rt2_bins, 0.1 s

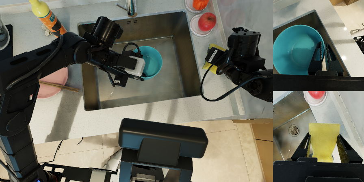R 470 -214 139, 61 1 -79, -21 -96 -18, 50. L 354 35 163, -11 -78 -61, -98 19 -8, 6. Camera 205 33 716, 18 2 -98, 12 -99 0

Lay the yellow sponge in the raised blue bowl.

0 127 134 140 132 118 144 196 128 128 128 128 128 128 255
